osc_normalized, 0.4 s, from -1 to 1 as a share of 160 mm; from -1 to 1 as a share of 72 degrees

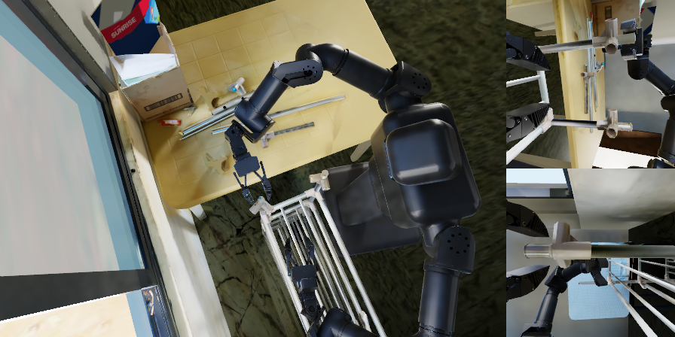R 469 -4 220, -22 96 -16, -98 -22 2, 42. L 365 133 98, -4 -98 -19, -100 4 0, 50. Camera 525 188 1382, -4 -25 -97, -98 17 0

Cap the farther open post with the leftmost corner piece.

[0.028, -0.126, 0.138, 0.000, 0.001, 0.002, 0.07, 0.000, 0.000, 0.000, 0.000, 0.000, 0.000, -0.06]
